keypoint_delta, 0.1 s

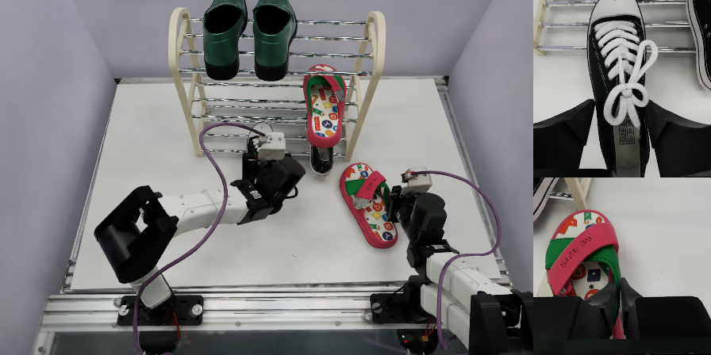R 330 883 451, -9 38 92, 99 0 10, 7. L -9 828 497, -6 46 88, 100 6 3, 60. Camera 948, 0 87 50, 100 0 0

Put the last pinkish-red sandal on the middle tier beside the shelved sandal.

R499453502508500502493500500 L530501554486496494569502506
